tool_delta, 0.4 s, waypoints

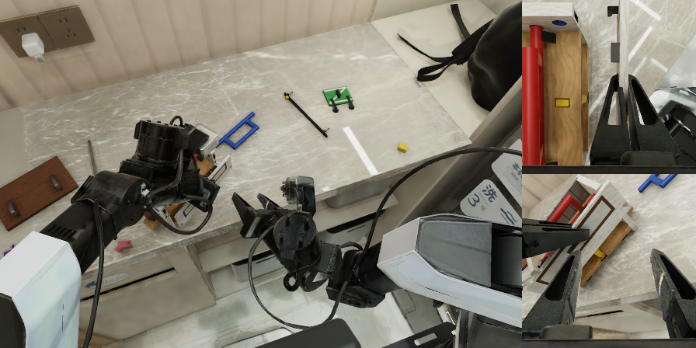R -20 556 284, -53 29 80, 75 60 28, 56. L -100 564 326, 35 78 52, 83 0 -56, 6. Camera 675, 0 85 52, 100 0 0

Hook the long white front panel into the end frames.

R500501499500500500501 L498490501500500500494
